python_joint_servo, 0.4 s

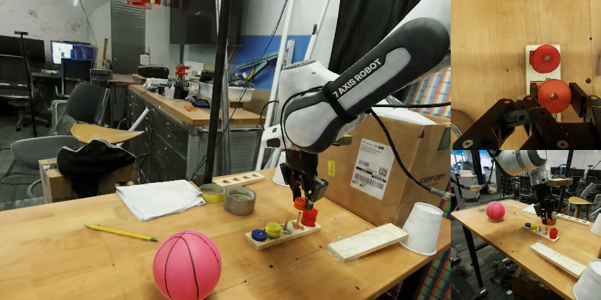R joints -2 10 -4 -121 -23 132 -80, 565 -115 88, 1 -31 -95, -100 2 -2, 36. Camera 143 413 406, 80 -52 -30, -52 -85 10
arm.servo_j([-0.028, 0.177, -0.075, -2.118, -0.393, 2.296, -1.396])
arm.gripper.move(0.036)

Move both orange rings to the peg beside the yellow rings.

arm.servo_j([0.012, 0.204, -0.056, -2.090, -0.389, 2.262, -1.351])
arm.gripper.move(0.025)
